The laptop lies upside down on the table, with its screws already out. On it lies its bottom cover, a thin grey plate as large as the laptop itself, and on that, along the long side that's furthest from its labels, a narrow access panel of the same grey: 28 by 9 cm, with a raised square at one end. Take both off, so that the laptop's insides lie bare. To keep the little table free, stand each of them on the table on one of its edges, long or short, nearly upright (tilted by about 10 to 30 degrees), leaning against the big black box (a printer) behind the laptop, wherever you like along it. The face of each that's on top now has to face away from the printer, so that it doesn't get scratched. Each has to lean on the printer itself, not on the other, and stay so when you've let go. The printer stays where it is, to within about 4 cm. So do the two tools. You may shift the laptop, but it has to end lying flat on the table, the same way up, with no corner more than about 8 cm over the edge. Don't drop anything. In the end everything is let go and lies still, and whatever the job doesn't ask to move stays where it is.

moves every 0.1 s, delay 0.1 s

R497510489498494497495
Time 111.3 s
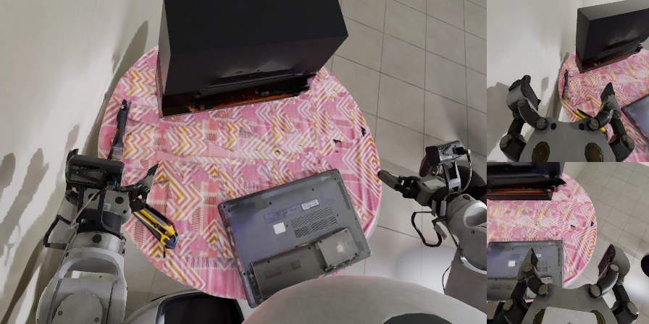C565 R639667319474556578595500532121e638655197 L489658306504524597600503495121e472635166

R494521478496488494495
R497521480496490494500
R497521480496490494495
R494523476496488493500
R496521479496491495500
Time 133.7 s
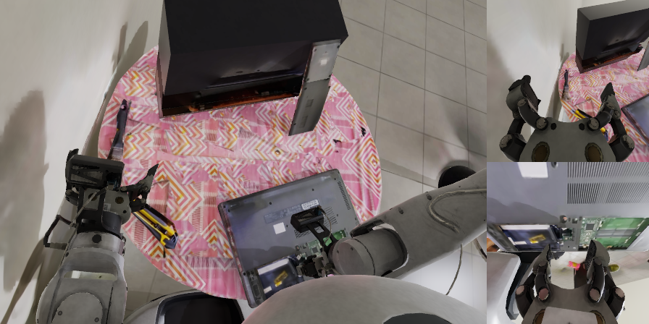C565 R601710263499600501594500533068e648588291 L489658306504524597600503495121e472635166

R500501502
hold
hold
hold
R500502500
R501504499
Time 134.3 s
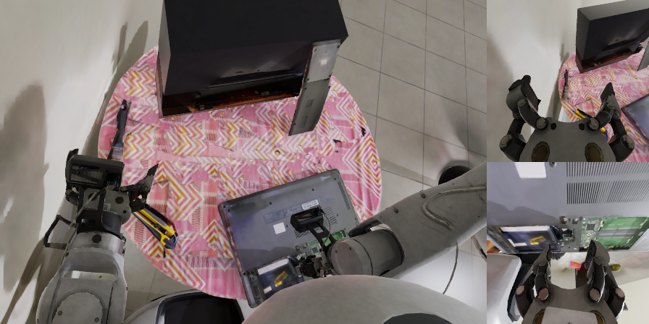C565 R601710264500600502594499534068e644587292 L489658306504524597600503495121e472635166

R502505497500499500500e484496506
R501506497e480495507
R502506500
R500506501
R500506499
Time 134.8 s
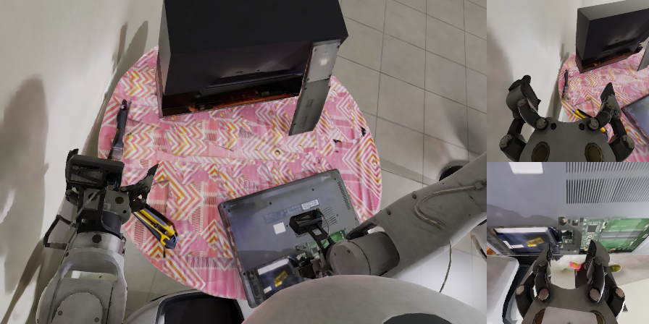C565 R601713263500600502594499534068e639586294 L489658306504524597600503495121e472635166

R500506499e487500504
R500500500
R500500500
hold
hold
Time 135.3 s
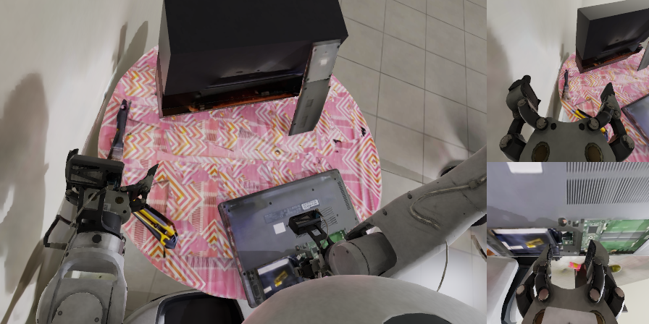C565 R601713263500600502594499534066e636586294 L489658306504524597600503495121e472635166

hold
R501499499499500500460
R501497498499500500460
R503498499500500499460
R502499499500500499460
R501500499499500500460
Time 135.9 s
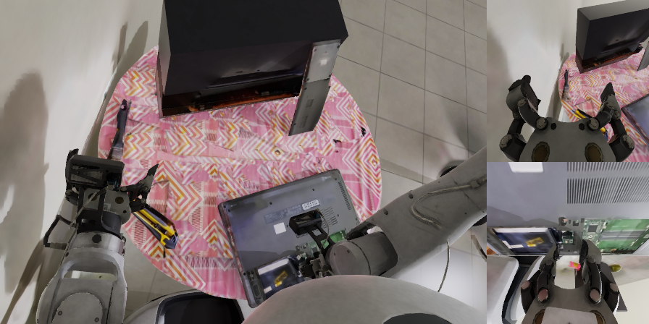C565 R601713263500600502594500534041e637585294 L489658306504524597600503495121e472635166

R501500499499500500460
hold
hold
hold
R500492501
R499484502
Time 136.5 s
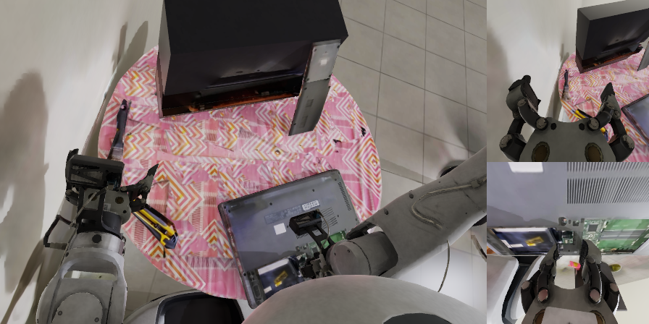C565 R602712263500600501594500534041e637584294 L489658306504524597600503495121e472635166

R497479503
R497479503
R497487502
R498495501
hold
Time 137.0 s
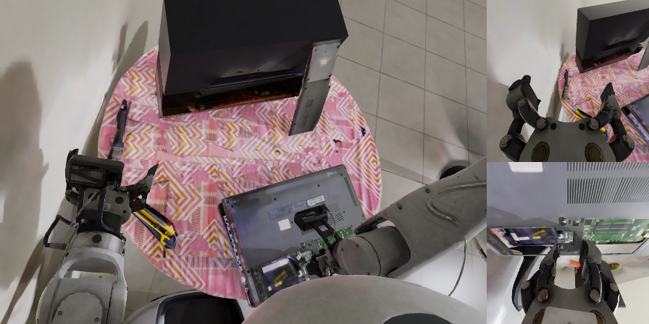C565 R601705264500600501594499534041e639577292 L489658306504524597600503495121e472635166

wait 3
R492489508501503503490
R484479516501507505490
R477479524502511508490
R473483525502513510490
R480488520501510508490
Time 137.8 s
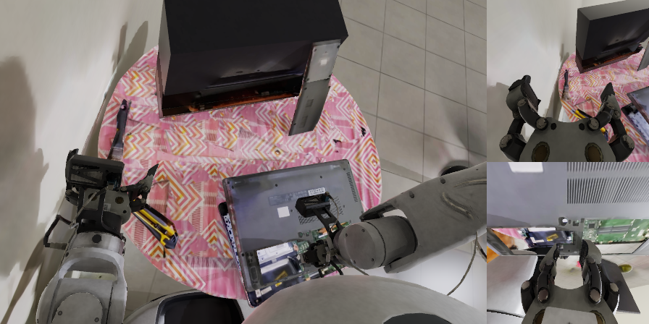C565 R593698270491600502597509521041e644572290 L489658306504524597600503495121e472635166

R480488520501510508490
R477487522501512509490
R480489521502510508490
R480488521502510508490e514506495
R476486522502513509490
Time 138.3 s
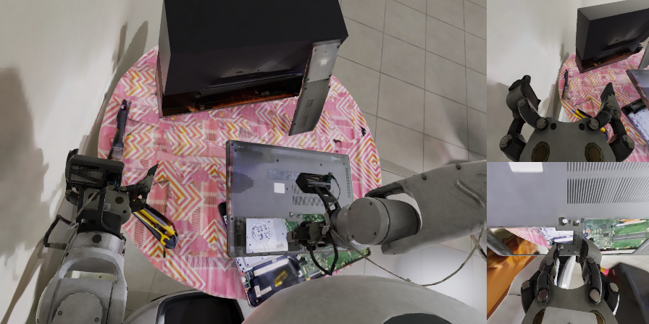C565 R583692279478597506597522504041e650572287 L489658306504524597600503495121e472635166

R480489520502511507490
R480489519501510508490
R477487522501512509490
R481489520502510508490
R480489519502510508490
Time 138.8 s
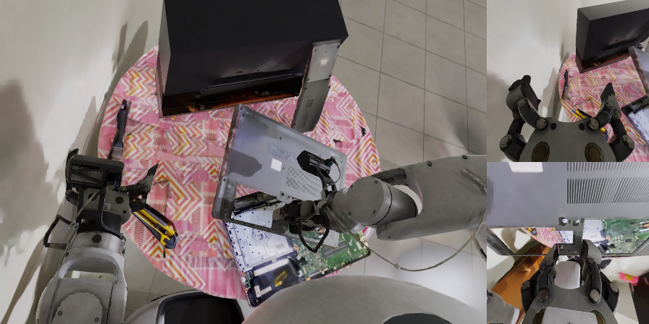C565 R571685289465593514592537484041e654575286 L489658306504524597600503495121e472635166

R477488521501512509490
R481489519502509507490
R482490520503510507490
R478488523503512509490
R482491519502509507490
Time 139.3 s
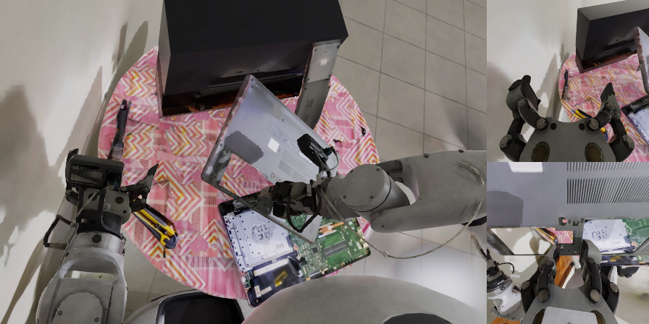C565 R562680299457587524582549470041e654578286 L489658306504524597600503495121e472635166

R483491519503509507490
R479489523505512509490
R483491518504509506490
R483493517503509506490
R479490524506512509490
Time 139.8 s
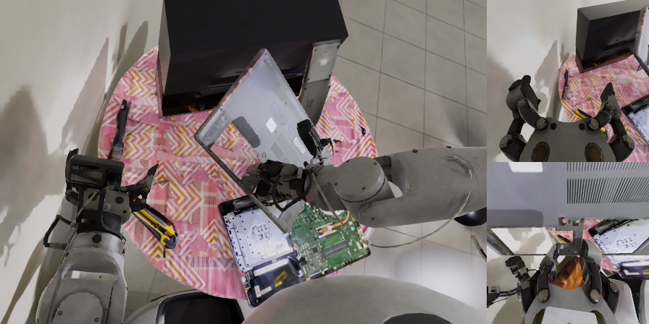C565 R553675308452579537569561460041e651582289 L489658306504524597600503495121e472635166

R484493518504508506490e484498508
R484494516504508506490e480495509
R481490526508511507490
R486494518506508505490
R485495517505508505490
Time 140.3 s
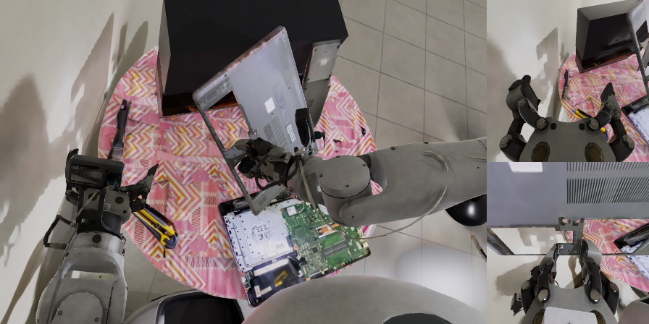C565 R544670320450568554551573455041e641583292 L489658306504524597600503495121e472635166

R482492525508512507490e470501509
R485494518506508505490e472494508
R485495516506507504490
R482491526509512507490
R485494518506508505490
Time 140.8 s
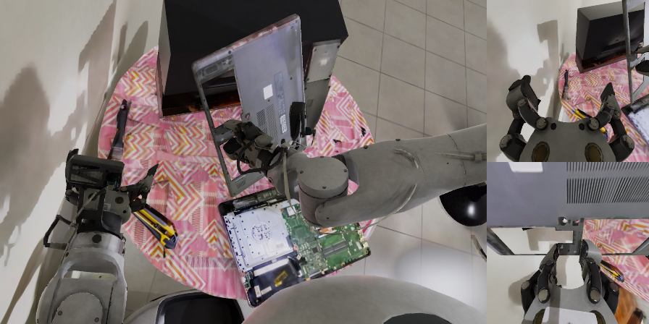C565 R537666331455555571535583457041e631585295 L489658306504524597600503495121e472635166

R484496515506507505490e468497504
R483492524509511507490e460497503
R485493518507507504490
R487499515505506503490
R489501518506508504490e470504499
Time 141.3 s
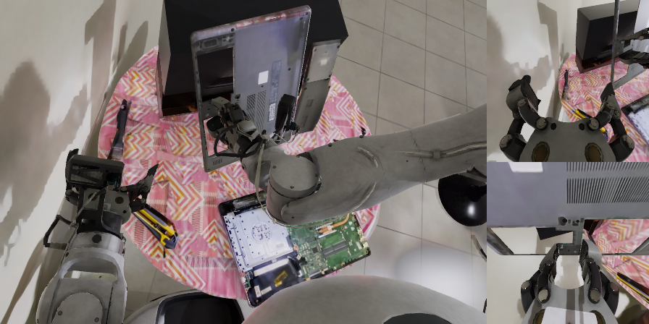C565 R531664339462544581521590462041e618587296 L489658306504524597600503495121e472635166

R487500516506507505490e467502498
R491500508504503502490
R495504507502502501490
R498507508502503501490
R498507507502503501490e483501497
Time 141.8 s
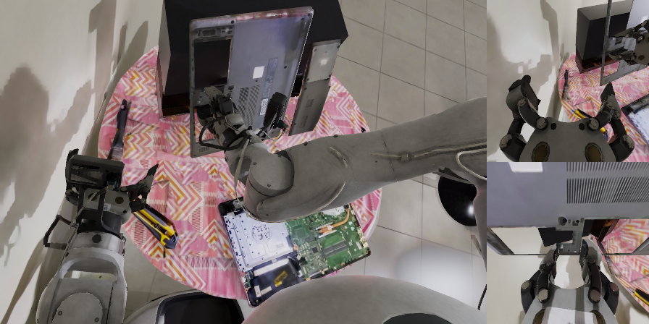C565 R527665345467536587513593466041e608589295 L489658306504524597600503495121e472635166

R498506505502502501490e483497497
R496503505502501501490
R497503506
R498504505501502501490
R499504504e489503498
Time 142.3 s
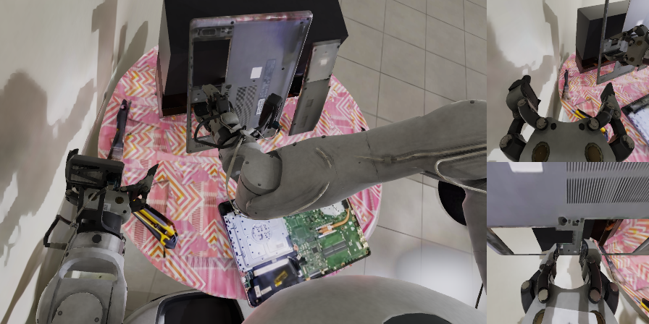C565 R527667347468534588511594467041e604590295 L489658306504524597600503495121e472635166

R499504503502501501490e490501498
R498501502
hold
hold
hold
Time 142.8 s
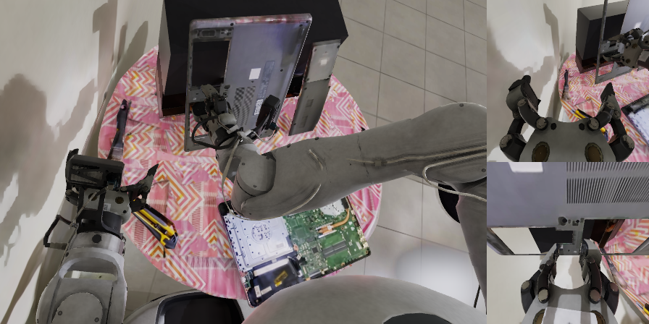C565 R526668348469533589510595469041e601591294 L489658306504524597600503495121e472635166

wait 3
R500501502
R499502504
R499503504
R499504504
R498504504
R499504504
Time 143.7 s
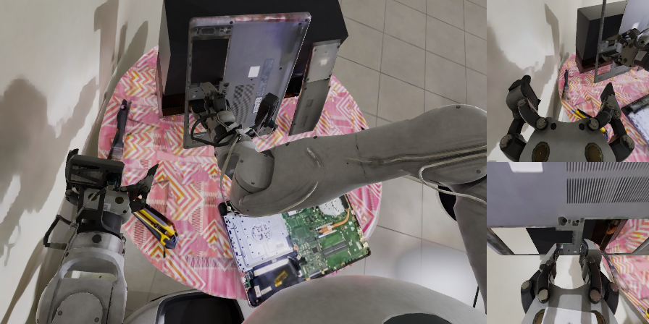C565 R526669350469532589509595469041e601592294 L489658306504524597600503495121e472635166

R499504503
R499504502e494499499
R499504501e494498498
R499502500
R500504500
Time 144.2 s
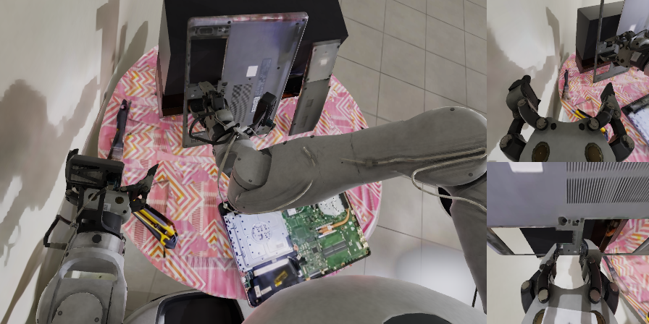C565 R525671351469532589509595469041e600593294 L489658306504524597600503495121e472635166

R500505500
R500500500
R500500500
hold
hold
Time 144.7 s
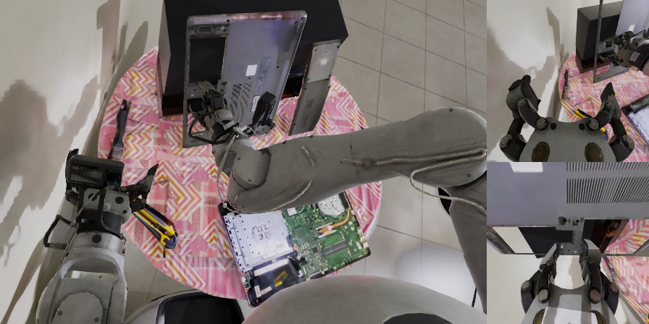C565 R525671351469532589509595469041e599593294 L489658306504524597600503495121e472635166

hold
R500500500500500500522
R500500500500500500522
R500500500500500500520
hold
hold
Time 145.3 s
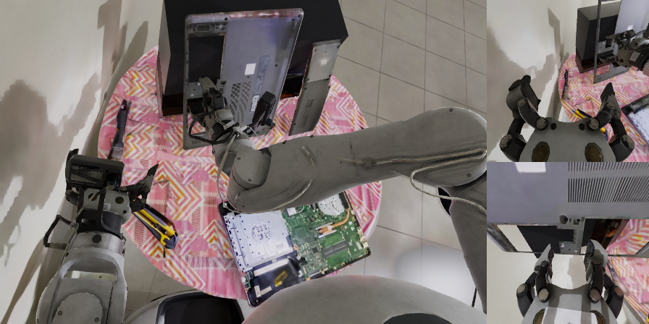C565 R525671351469532589509595469062e599592294 L489658306504524597600503495121e472635166

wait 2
R504495487
R508490475
R507483472
R506476477
R504469482e512479501
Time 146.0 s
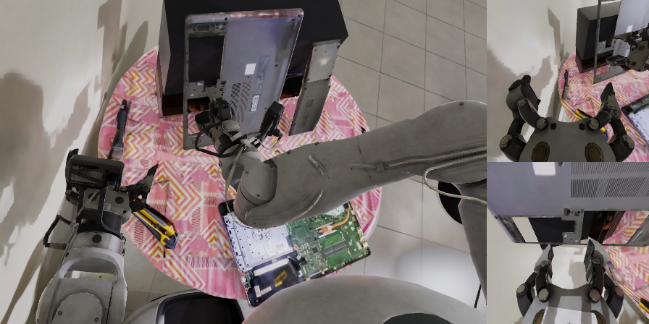C565 R528665342469532590509595469062e600586294 L489658306504524597600503495121e472635166

R504466484e515480501
R503479491
R500492497
hold
hold
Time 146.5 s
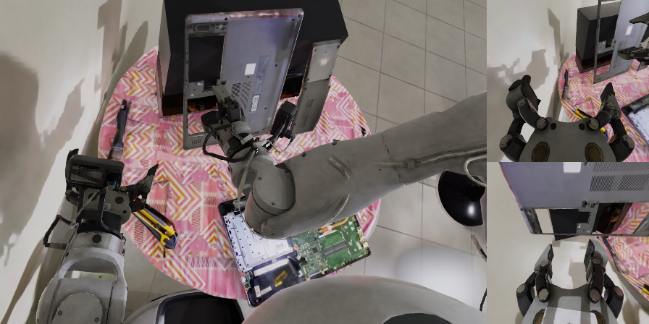C565 R529656338469532589509595469062e604579294 L489658306504524597600503495121e472635166

hold
hold
hold
hold
hold
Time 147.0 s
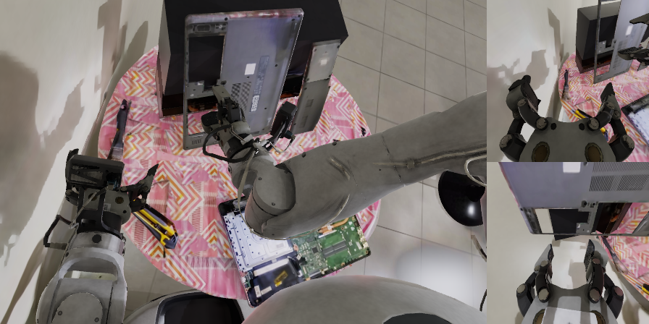C565 R529656338469532589509595469062e604579294 L489658306504524597600503495121e472635166

hold
hold
hold
hold
hold
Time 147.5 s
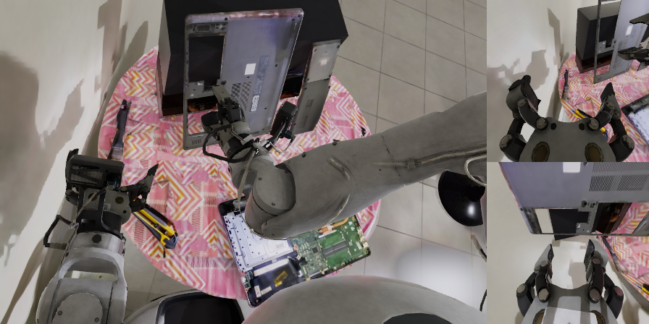C565 R529656338469532589509595469062e604579294 L489658306504524597600503495121e472635166

done
